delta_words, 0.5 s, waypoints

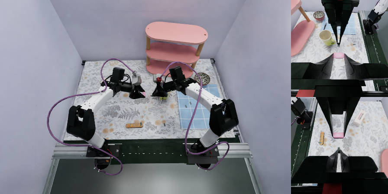R 40 772 480, -90 43 -1, -1 -1 100, 6. L -22 758 478, 94 33 1, 2 -1 -100, 36. Camera 949, -1 86 51, 100 1 0

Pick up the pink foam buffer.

R down 17 near 2 tipnear 2 cw 1 tipright 1 close 4 L right 1 up 4 near 1 tipright 1 close 10
